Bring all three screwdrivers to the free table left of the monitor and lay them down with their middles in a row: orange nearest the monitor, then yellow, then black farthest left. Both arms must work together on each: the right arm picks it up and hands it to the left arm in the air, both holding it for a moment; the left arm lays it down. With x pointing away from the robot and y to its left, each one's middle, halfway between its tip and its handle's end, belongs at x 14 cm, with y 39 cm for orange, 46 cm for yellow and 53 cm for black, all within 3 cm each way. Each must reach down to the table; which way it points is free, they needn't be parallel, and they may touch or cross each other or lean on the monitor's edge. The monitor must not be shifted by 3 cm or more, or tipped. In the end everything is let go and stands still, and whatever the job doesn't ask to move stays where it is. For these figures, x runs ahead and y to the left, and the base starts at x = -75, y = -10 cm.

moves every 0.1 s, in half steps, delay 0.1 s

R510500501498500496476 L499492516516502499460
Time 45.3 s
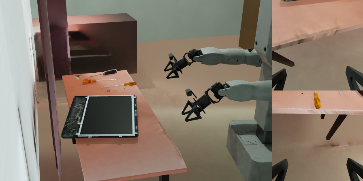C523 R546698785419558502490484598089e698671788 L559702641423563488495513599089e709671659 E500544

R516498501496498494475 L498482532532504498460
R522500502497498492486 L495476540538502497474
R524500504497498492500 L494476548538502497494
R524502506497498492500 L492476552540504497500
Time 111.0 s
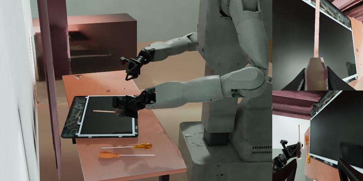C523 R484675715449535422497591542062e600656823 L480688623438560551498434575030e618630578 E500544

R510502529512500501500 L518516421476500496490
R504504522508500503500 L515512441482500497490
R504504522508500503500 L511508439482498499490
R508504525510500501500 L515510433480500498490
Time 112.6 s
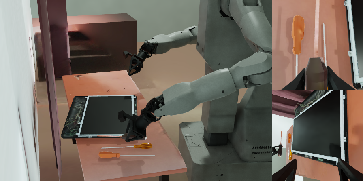C523 R488675732448551431496579561062e603648835 L489697579441579518497476597030e622613567 E500544

R508504527512500501500 L516510421478500498490
R504502524510500503500 L511506439482498499490
R503500518506498502500 L508502450486498499490
R505504514506498500500 L507504458488500499490
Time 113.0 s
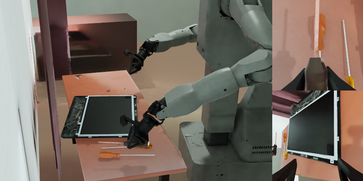C523 R489676736447554434495575566062e604646838 L492698568442581508497488599030e623610566 E500544

R505504514506500500500 L509506457488500499490
R503500512506500500500 L507502458490498499490
R503502510 L504500468492498499490
R503502510 L504500472492500499490
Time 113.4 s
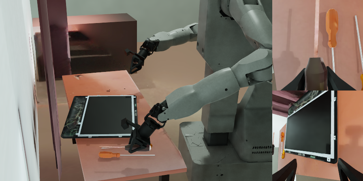C523 R490676738448556436495573568062e604645840 L493700562443582503497494600030e623609565 E500544

R503500508504500500500 L504500476492500499490
R503502508 L504500476494500500490
R504502506 L502498476494500502490
R504502506502500502500 L502498474492498501490e504504502
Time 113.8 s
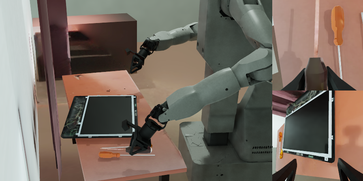C523 R490676739448557437495572569062e604644841 L494701559443582501497497600030e623609565 E500544

R504502504 L502496480e504504502
R502502504 L503500490
L506508496
L506506494
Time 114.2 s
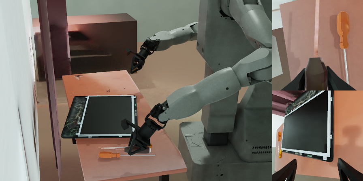C523 R491676740448558437495571570062e604643841 L493699556442581498497500600030e623609565 E500544

L502500496
L498498496
hold
hold
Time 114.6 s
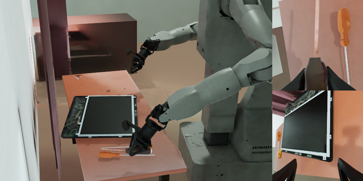C523 R491676740448558437495571570062e605643842 L494700556442582498497500600030e624609565 E500544

hold
hold
L500518500
L498534500
L498542502
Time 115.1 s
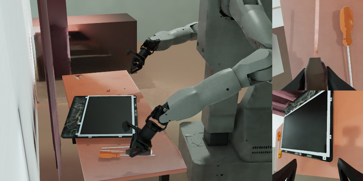C523 R491676740448558437494571570062e605643842 L495703554443582496496502600030e623611566 E500544

L495532510
L494520506
L492514503502502502490
L494512500
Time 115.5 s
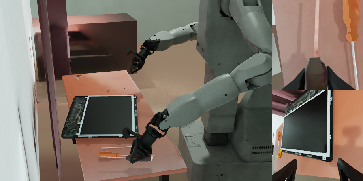C523 R491676740448558437494571570062e605643842 L495709556443582498497500600030e622615568 E500544

L494512500
L494512502
L494514506
L495510508
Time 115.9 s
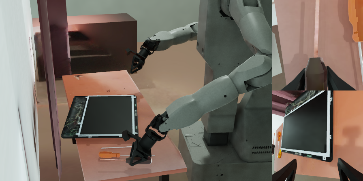C523 R491676740448558437494571570062e605643842 L494711554443582497497501600030e621616569 E500544

L496504504
L496498502
L494496500
L496496500
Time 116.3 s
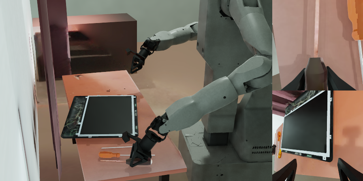C523 R491676740448558437494571570062e605643842 L495713555443582498497501600030e621618570 E500544

L496496502
hold
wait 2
L500500500500500500525
L500500500500500500525
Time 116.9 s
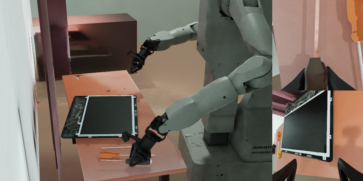C523 R491676740448558437494571570062e605643842 L494712555443582498497501600030e621618570 E500544

L500500500500500500523
L500500500500500500505
hold
hold
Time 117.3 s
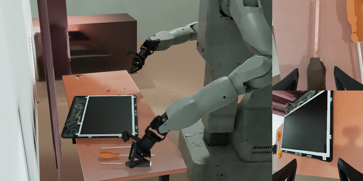C523 R491676740448558437494571570062e605643842 L494712555443582498497501600053e621617569 E500544

hold
L502468500
L504436500
L508412497
L519412483
L533424490
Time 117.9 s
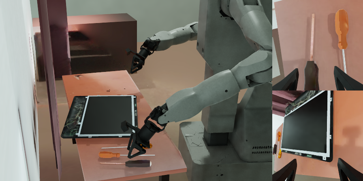C523 R491676740448558437494571570062e605643842 L493699557441581499497499600053e623609566 E500544

L540430499
L532464498
L518490495
L506504496
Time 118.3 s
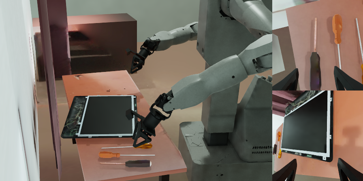C523 R491676740448558437494571570062e605643842 L498687555442582498497500600053e627595560 E500544

L504508504
L502506504
L502504502
hold
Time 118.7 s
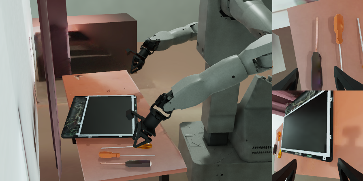C523 R491676740448558437494571570062e605643842 L498688555442582498497500600053e627594560 E500544

hold
hold
hold
hold
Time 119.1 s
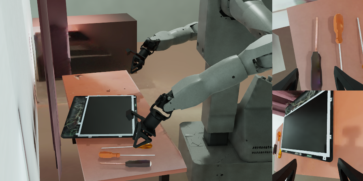C523 R491676740448558437494571570062e605643842 L498688555442582498497500600053e627595560 E500544

hold
hold
hold
hold
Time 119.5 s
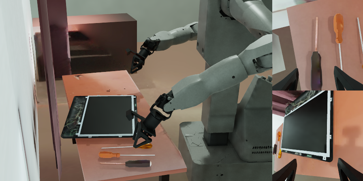C523 R491676740448558437494571570062e605643842 L498688555442582498497500600053e627595560 E500544

hold
hold
hold
hold
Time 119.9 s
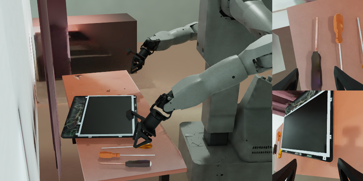C523 R491676740448558437494571570062e605643842 L498688555442582498497500600053e627595560 E500544

done
